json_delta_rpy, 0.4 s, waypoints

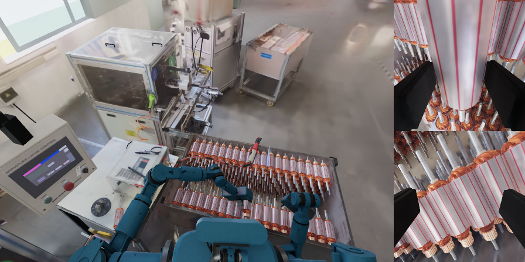R 385 -415 72, 27 1 -96, -65 -74 -19, 72. L 425 -177 90, 10 -55 -83, 18 83 -53, 45. Camera -116 59 1202, 70 5 -71, 5 -100 -2

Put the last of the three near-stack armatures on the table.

{"right": {"position": {"x": 0.1, "y": -0.1, "z": 0.0}}, "left": {"position": {"x": -33.7, "y": 67.9, "z": 108.5}, "rotation": {"roll": 6.7, "pitch": -4.2, "yaw": 16.5}, "grip": 0.00}}
